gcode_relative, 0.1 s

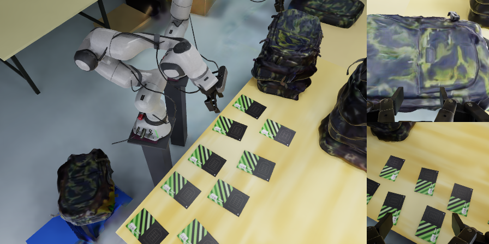R 349 -303 537, 48 1 -88, -1 -100 -2, 88. L 606 583 473, 43 -7 -90, -15 -99 0, 59. Camera 411 -1104 1517, -17 56 -81, 97 24 -4

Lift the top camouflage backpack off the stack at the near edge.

T2 G91 G1 X1.0 Y0.6 Z-0.3 A-0.2 B0.0 C-0.1 S59.4
